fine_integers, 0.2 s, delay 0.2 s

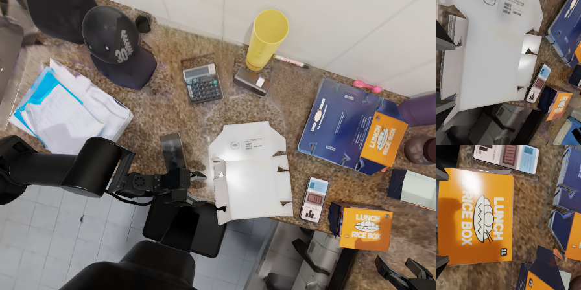R 172 -642 164, 34 7 -94, 21 -98 0, 84. L 201 -48 137, 5 -78 -63, -88 -33 34, 59. Camera 337 -51 724, 1 0 -100, 29 -96 0
17152,-64213,16411,-30394,-3183,-5406,8361,20051,-4808,13732,20112,-11667,6176,5893

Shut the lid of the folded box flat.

done
